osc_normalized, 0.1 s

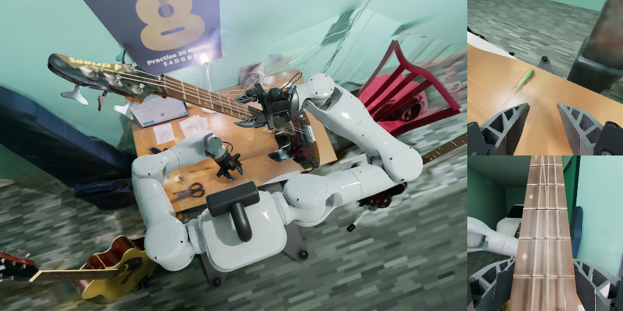R 302 -90 557, 6 100 -4, 100 -6 -1, 53. L 201 -66 34, -61 -32 -73, -47 88 1, 36. Camera 17 8 1245, 23 -7 -97, -31 -95 -1

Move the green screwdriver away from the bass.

[0.000, 0.000, 0.000, 0.000, 0.000, 0.000, 0.69, -0.038, -0.093, 0.009, 0.003, -0.006, -0.055, 0.07]
